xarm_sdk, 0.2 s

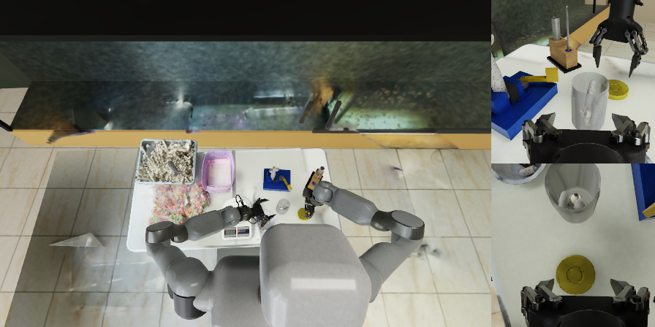R 391 -264 57, -3 7 -100, 98 -21 -4, 88. L 393 -69 89, 33 -78 -53, -92 -40 0, 88. Camera 30 57 1448, 42 2 -91, 1 -100 -1
right.set_servo_cartesian([390.7, -263.9, 57.1, -177.5, -3.4, 77.7])
right.set_gripper_position(837)
left.set_servo_cartesian([392.9, -69.0, 89.0, 179.5, -58.0, -66.3])
left.set_gripper_position(840)

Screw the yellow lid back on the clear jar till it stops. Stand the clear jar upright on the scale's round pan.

right.set_servo_cartesian([380.6, -260.3, 46.6, -179.7, -0.8, 86.4])
right.set_gripper_position(848)
left.set_servo_cartesian([386.0, -80.0, 81.3, 179.6, -57.5, -66.4])
left.set_gripper_position(848)
